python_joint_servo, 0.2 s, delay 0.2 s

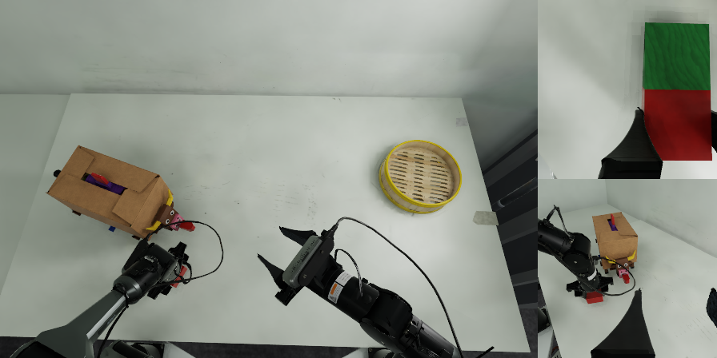R joints 52 60 -55 5 21 -5, 210 -21 334, 56 75 -36, 80 -60 0, 60. L joints -22 81 -37 13 50 -96, 206 253 41, 6 15 -99, 91 -42 0, 56. Camera 62 -21 943, 42 2 -91, 2 -100 -2
right.servo_j([0.906, 1.053, -0.968, 0.089, 0.372, -0.089])
right.gripper.move(0.060)
left.servo_j([-0.383, 1.411, -0.643, 0.219, 0.865, -1.668])
left.gripper.move(0.056)

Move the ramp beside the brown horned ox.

left.servo_j([-0.573, 1.602, -0.852, 0.221, 0.931, -1.914])
left.gripper.move(0.015)
